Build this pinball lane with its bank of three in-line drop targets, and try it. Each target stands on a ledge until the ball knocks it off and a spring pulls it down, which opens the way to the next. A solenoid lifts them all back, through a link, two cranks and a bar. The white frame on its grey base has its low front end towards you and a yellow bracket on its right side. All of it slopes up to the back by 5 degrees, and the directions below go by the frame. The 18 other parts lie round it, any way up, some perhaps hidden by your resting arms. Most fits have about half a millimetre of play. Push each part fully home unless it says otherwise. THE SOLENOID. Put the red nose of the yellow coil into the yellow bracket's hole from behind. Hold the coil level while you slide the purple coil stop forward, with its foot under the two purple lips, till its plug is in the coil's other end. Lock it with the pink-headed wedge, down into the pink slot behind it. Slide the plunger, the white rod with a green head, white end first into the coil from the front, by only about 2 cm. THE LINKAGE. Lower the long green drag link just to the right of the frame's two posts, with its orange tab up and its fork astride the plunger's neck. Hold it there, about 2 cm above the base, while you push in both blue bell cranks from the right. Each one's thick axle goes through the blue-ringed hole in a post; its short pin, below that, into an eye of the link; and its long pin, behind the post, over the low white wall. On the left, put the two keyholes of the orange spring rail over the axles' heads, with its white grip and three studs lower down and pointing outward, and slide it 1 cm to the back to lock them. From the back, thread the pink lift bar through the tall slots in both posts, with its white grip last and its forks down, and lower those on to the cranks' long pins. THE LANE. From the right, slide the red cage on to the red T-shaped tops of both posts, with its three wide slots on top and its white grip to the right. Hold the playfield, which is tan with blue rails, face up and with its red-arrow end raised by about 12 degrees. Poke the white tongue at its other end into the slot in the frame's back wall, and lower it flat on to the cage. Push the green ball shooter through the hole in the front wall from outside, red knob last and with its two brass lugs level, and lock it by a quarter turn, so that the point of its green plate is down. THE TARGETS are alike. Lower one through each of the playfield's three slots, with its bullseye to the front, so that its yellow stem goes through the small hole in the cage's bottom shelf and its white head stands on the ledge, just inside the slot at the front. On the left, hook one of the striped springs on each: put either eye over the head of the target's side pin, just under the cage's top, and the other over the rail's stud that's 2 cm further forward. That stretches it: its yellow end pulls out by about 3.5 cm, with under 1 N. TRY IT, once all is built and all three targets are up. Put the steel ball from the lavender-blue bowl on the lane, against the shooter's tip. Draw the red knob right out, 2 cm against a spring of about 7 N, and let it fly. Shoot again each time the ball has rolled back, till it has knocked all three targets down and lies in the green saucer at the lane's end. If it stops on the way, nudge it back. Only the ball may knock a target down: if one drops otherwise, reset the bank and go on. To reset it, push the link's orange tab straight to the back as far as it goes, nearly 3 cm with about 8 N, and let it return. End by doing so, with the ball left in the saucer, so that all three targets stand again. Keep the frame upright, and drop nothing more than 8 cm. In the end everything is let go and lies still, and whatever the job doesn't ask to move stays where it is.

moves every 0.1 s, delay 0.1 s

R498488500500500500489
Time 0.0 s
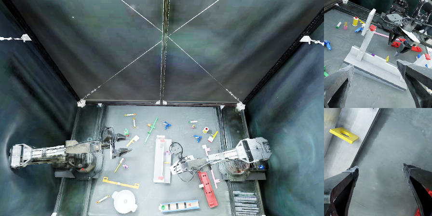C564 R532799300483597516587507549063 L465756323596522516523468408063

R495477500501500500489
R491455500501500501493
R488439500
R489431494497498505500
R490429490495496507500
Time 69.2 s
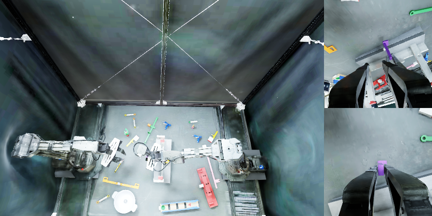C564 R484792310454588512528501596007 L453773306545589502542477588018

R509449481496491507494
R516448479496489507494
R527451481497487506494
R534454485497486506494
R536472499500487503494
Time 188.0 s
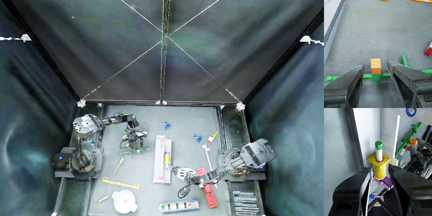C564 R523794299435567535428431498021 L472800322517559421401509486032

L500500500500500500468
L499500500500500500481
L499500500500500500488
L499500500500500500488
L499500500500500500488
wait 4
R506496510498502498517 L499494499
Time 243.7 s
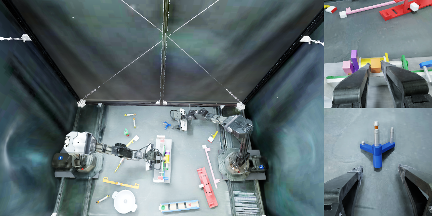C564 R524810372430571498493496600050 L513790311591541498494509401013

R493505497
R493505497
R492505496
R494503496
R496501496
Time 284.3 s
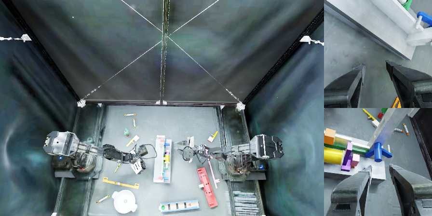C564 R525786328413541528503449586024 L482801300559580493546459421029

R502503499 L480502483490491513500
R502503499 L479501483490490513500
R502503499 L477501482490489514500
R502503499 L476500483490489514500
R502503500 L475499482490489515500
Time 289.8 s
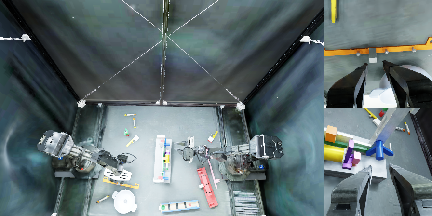C564 R526787328414542527502449586024 L443804276496597474598499480021

L498501501
L499501501
L499501500
L499504499
L499507499
L499508498
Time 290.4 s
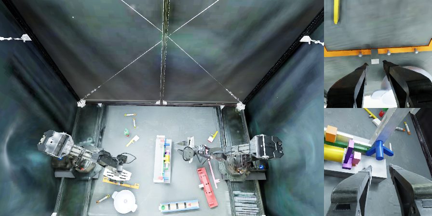C564 R526787328414542527502449586024 L442804276495597474598500481021

L499509497
L499507498
L498507498
L498507498
L499506498
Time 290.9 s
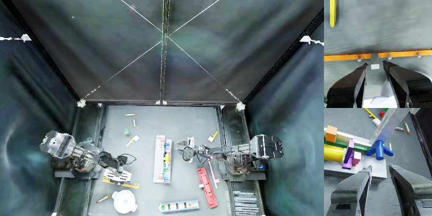C564 R526787328414542527502449586024 L442808275495597474598500481021

L499503499
L499502499
L498501500
hold
L499501500499500500480
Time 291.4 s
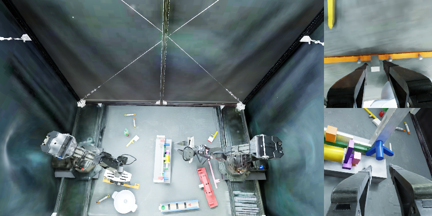C564 R526787328414542527502449586024 L442809275495597475598500481021

L499501500499500500480
L499500500500500500490
L499500500500500500490
L499500500500500500490
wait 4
R501500501503498501500 L500493500
R501501501505497502500 L500487500
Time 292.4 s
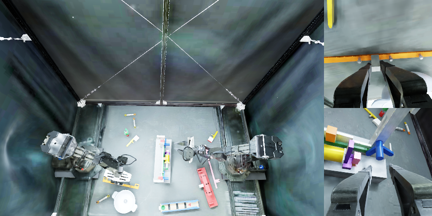C564 R526787328413542527502448585024 L442808275495596474598499480011

R502503502507495503500 L500475500
R504504503509495504500 L502467499
R505504504511494505500 L501462497
R505504504512493505500 L498462495
R505504503511493505500 L493460495
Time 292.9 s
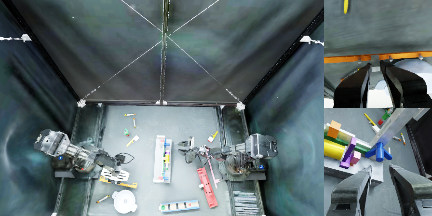C564 R526787328409533525498437577024 L439799275494596474598501481011

R505504503509494504500 L489459495
R504504502507495503500 L488460496498501498490
R504504502506496502500 L495464504500503491490
R504503502506497502500 L503468512502504485490
R504503501505497502500 L517479517504506480490
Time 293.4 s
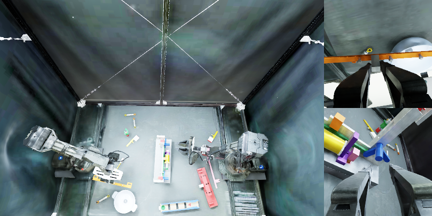C564 R526788329405523520496426567024 L434783276501597475597494478011

R505503502504498501500 L526490519506507479490
R504502502 L533499521507507479490
R504502501 L534503522508507480490
R503502501 L534504523508508480490
R504503501 L534504523509509480490
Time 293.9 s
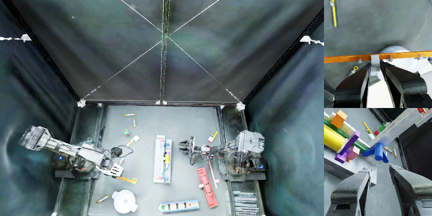C564 R527788329404521519496424564024 L446782285527595483588468464011

R503502500 L533503523510509481490
R503502501 L532502523511509481490
R503502501 L530502523512510483490
R503502501 L529501522512510483490
R503502501 L527500522513510484490
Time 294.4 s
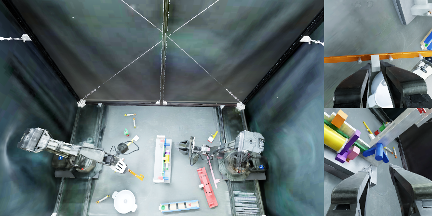C564 R527788329404521518496423564024 L457784293548587490572455447011

R503502501 L526498521513510484490
R503502502 L524496520514510484490
R503502502 L523495519514511485490
R502502501 L521494517515511485490
R502502500 L520494517514511485490
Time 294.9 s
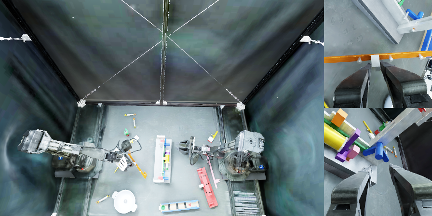C564 R527789330404521519496424564024 L468783303567574498549454426011

L519493515515511485490
L517492514515511486490
L516491511515511486490
L515490511516511487490
L514490509516511487490
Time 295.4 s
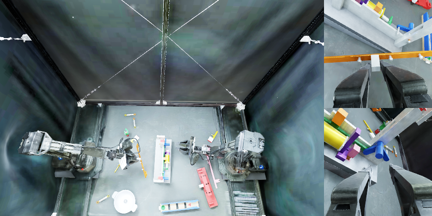C564 R527789330404522519495424564024 L474780307580560500528463411011

L513490507516511487490
L512491505515511486490
L512491504514510486490
L512492503514510486490
L513492501515510486490
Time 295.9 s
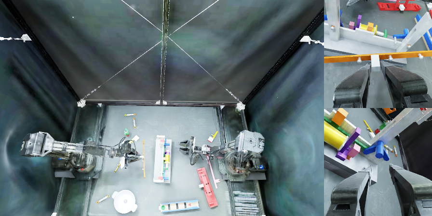C564 R527789330404522519495424564024 L479776310590544497505483402012

L514496499514511486490
L515499498514511486490
L519508498511509488490
L523516498508507490490
L523522500503503494490
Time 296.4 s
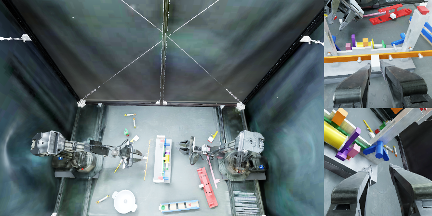C564 R527789330404522519496424564024 L485778308595529489487505401012

L521522503501500496490
L519515505500498496490
L516511504500498496490
L514509503501499497490
L512507502501499497490
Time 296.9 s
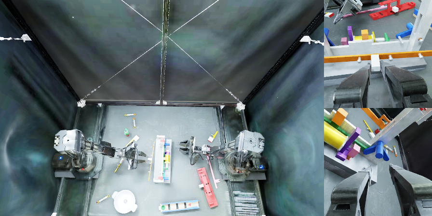C564 R527789330404522519496424564024 L491789309595528489487507401012

L510505501501500497490
L509501500501500497490
L508499501501499497490
L508499501501499497490
L508500501501500497490
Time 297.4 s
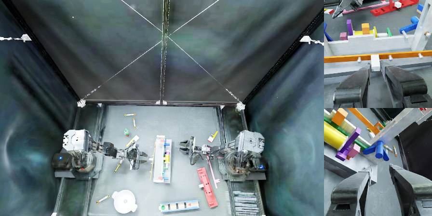C564 R527789330404522519496424564024 L492793310596528491488508401012

L508500501501500497490
L508500501501500497490
L507498501500499497490
L507495501500500497490
L506494501501500497490
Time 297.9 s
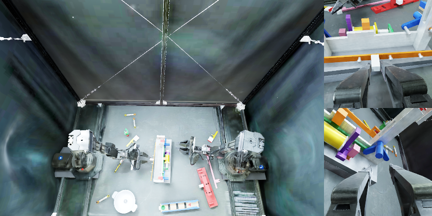C564 R527789330404522519496424564024 L493795310596528491488509401012

L506493500501500497490
L506493500500500497490
L506493500500500497490
L506493500500500497490
L506493500500500497490
L506493500500500497490
L506493500500500497490
L506493500500500497490
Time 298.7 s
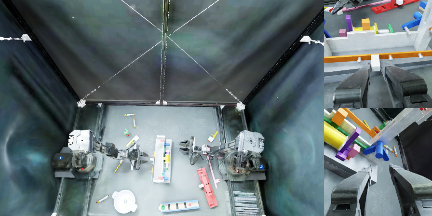C564 R527789330404522519496424564024 L493795310596528491488509401012

L504495500
L502497499
L501498500
hold
hold
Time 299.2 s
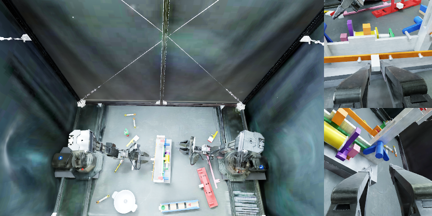C564 R527789330404522519496424564024 L494794310596526491488509401012

hold
R493502502500500500476
R488503504500500500476
R488502504500500501489
R487500503
R487499503
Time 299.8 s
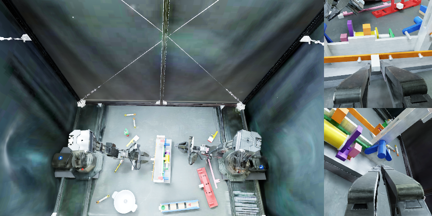C564 R525791330404523519495424565000 L494794310596526491488509401012

R487498503
R488498502
R488498501
R491498502
R491497501
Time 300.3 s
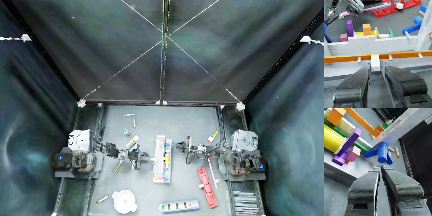C564 R522792331404522519495424565000 L494794310596526491488509401012

R490497501
R491497501
R493496501
R495497500
R495496500
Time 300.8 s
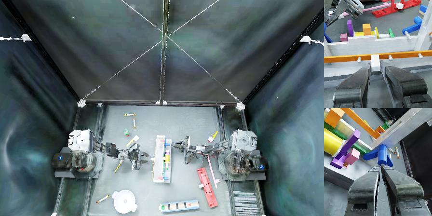C564 R520792331404522519495424565000 L494794310596526491488509401012

R496497500
R496496500
R496496500
R496496500
R496496500
R496496501
R496496500
R496496500
R496496501
R496496501
R496496500
R494496501
R492496500
R493496500
R494496500
R495496501
R496497501
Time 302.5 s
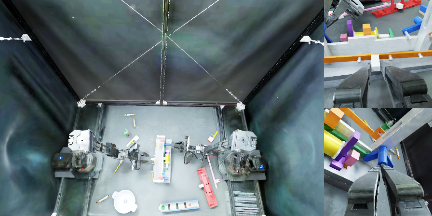C564 R519792331404522519495424565000 L494794310596525491488509401012

R496496501
R495496501
R496496501
R496496500
R496496500
R496496500
R496496500
R496496501
R496496501
R496496500
R496496501 L502500499
R496496501 L504499498501500501490
R497496501 L505500498
R496496501 L505500499
R497496501 L504498500
R497496501 L502499501
R497496501
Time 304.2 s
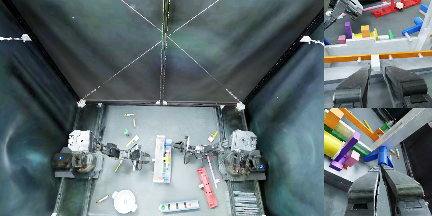C564 R519792331404522519495424565000 L496794309596527491488510401012

R496496501
R496496501
R497496501
R497496501
R497496501
R497496501
R497496501
R497496501
R497496501
R497496501
R497497501
R497497501
R497496501 L502499500
R497496501 L504500501
R497496501 L506500500
R497496501 L506501500
R497497501 L507502501
R497497501 L508502500
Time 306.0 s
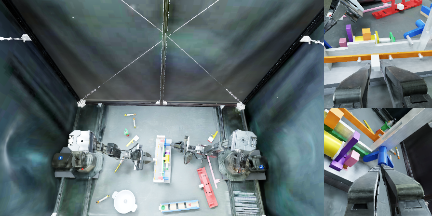C564 R519792331404523519495424565000 L498793310596527491488510401012

R497496501 L506502500
R497497501 L504501500
R497496501 L503501500
R497497501 L503501500
R497496501 L502501500
R497497500 L502501500
R497497501 L502501500
R497497500 L502501500
R497497500 L502501500
R497497500 L502501500
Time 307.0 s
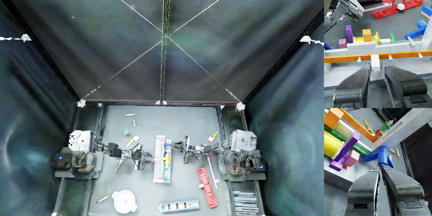C564 R519792331404523519495424565000 L499794310596527491488510401011

R497497500
R497497500
R497497500 L500502500
R497497500
R497497500
R497497500
R503498499
R509499498500500500500
R518496494
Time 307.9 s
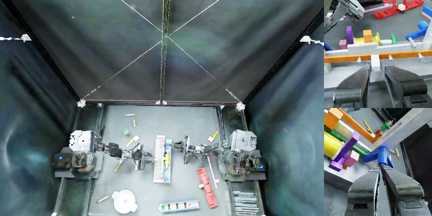C564 R519791331404522519496424565000 L499794310596526491488510401011

R528494491501499499500
R519485477507496499500
R506478466512494498500
R498480457512492498500
R497485458509492498500
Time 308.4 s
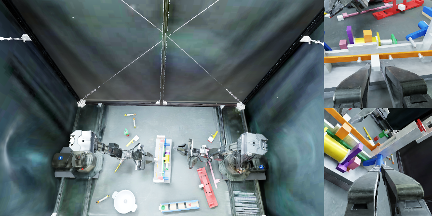C564 R523784323403520516493418557000 L499794310596526492489510401011

R498488463508493498500
R498495463508494498500
R497500460507493498500
R497503458506492499500
R499511461507493499500
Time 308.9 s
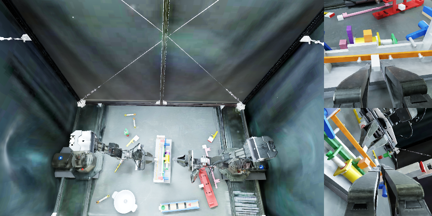C564 R522780305402520508485412545000 L499794310596527492489510401011

R501518463509494499500
R502521466509495499500
R502514479506496499500
R503512484505497499500
R504513488506498500500
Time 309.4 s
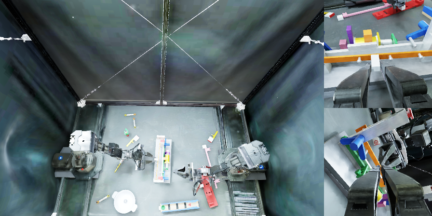C564 R522786291402521501481408534000 L499794310596527492488510401011

R505513484507497500500
R505511485506497500500
R504508490504498500500
R503508492504498500500
R503507494504499500500
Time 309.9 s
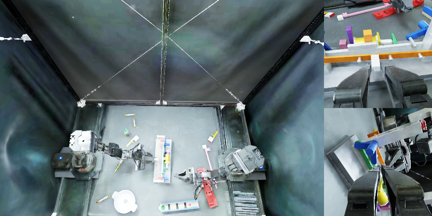C564 R524790285402520499480406528000 L499794310596527492488510401011

R504507494504499500500
R504506494504499500500
R504506494504498499500
R504506494504498499500
R503505496
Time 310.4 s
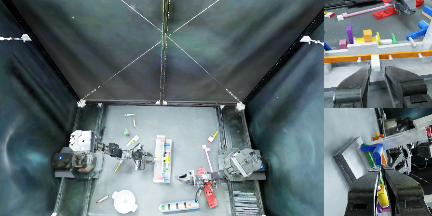C564 R525792283402520498480405524000 L499794310596527492488510401011

R502503498
R502502499
R501502500
R501502500
hold
R502502500
R502501500
R502501500
R502501500
R502502500
hold
R501501501
R502501500
R502502500
R501501501
R494503500
R489504500
R490505501
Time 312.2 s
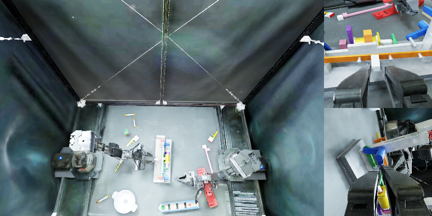C564 R523793281402520497480405522000 L499794310596527492489510401011

R490504503
R491504503
R491504503
R495503503
R496503503
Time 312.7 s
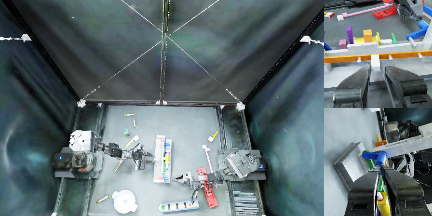C564 R519794281402520498480405522000 L499794310596527492489510401011

R495503502
R496503503
R495503504
R494502503
R496502504
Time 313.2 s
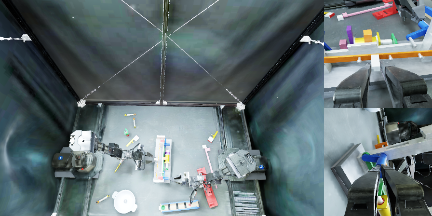C564 R517794281402520497480405522000 L500794310596527492489510401011

R498502504
R500502503
R500502503
R500502504
R500502504
R500502504
R500502504
R500502504
R500502504
R500502504
R500502504
R500502504
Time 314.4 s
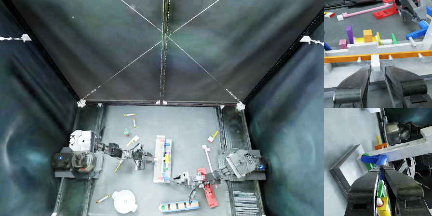C564 R516794281402520497480404522000 L500794310596527492488510401011

R501502504
R500502503
R500502504 L499500499
R500502504 L499500498499501500490
R500501503 L499500498
R500501503 L499500498
R500501503 L499500498
R500501503 L499500498
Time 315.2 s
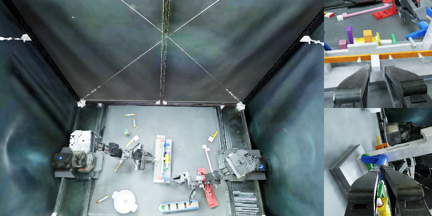C564 R516794281402520497480404521000 L499794310596526491488509401011

R501502503 L499500498
R500501503 L499500498
R500502503 L499500498
R500501503 L499500498
R500502503
R500502503
R501502504
R500501503
R500502503
R501502503
R501502503
R500501504
R500501504
R500502503
R500501503
R500501503
R501501503
R500501503 L502500500500498499490
R500502504 L504500500500496499490
R501502503 L505501500500496500490
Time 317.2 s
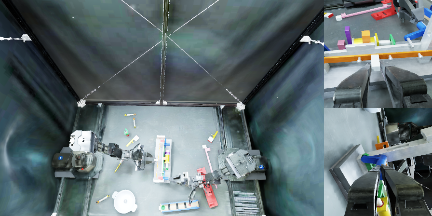C564 R516794281402520497480404521000 L500793309596526491489509401011

R500502503 L505502501501496500490
R500501503 L505501501500497500490
R500501503 L505501501
R500501503 L505501501
R501501503 L505501501
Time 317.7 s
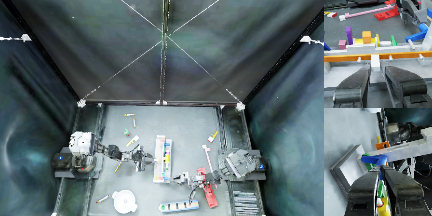C564 R516794281402520497480404521000 L500793309596526495492509401011

R500501503 L505501501
R500501504 L505501501
R500501503 L505501501
R500501503 L505501501
R500501503 L505501501
R500501503 L504500501
R500501503 L505499501
R500501503 L504500501
R501501503 L504500501
R500501503 L504500501
R500501503 L504500501
R500501503 L504500501
R500501503 L504500501
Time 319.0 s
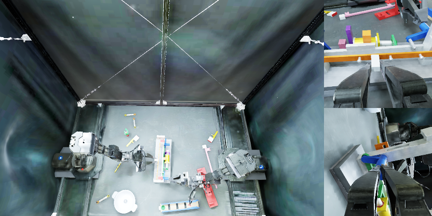C564 R516794281402520497480404521000 L500794309596526495493509401011

R501501503 L503499501
R501501503 L502499500
R500501503 L502499500
R500501503 L502499500
R500501503 L502499500
R500501503 L502499500
R501501503 L501500501501499501490
R500501503 L501501502501498503490
R500501503 L501501502501499502490
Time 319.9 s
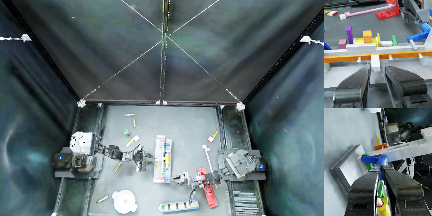C564 R516794281402520497480404521000 L501794309596527496494509401011

R501501503 L500502502
R500501503 L500500503
R500501503 L500499504
R501501503 L500497503
R500501503 L500496502
R500501503 L499497501
